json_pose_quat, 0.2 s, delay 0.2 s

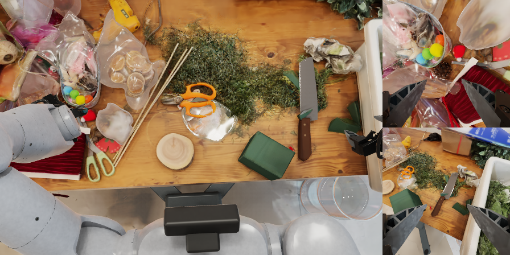R 250 -407 263, 52 20 -83, 36 -93 0, 82. L 348 380 102, 36 27 -89, -82 -37 -44, 73. Camera 100 14 1074, 20 -1 -98, -5 -100 0
{"right": {"position": [0.250, -0.407, 0.263], "rotation": [0.053, -0.941, -0.178, -0.285], "gripper": 0.082}, "left": {"position": [0.348, 0.380, 0.102], "rotation": [0.218, -0.822, 0.519, -0.083], "gripper": 0.073}}

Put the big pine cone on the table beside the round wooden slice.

{"left": {"position": [0.366, 0.392, 0.062], "rotation": [0.218, -0.822, 0.519, -0.087]}}
